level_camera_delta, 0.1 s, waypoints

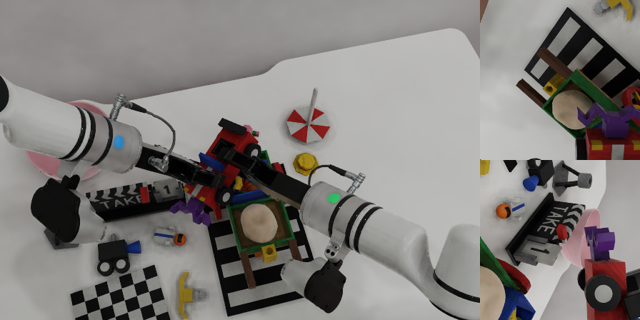R -4 615 314, -69 41 59, -48 -88 5, 46. L -52 612 300, 60 78 17, -70 41 59, 48. Camera 804, 0 89 46, 100 0 0

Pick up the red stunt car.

R494502504500500500499 L499500500500500500457
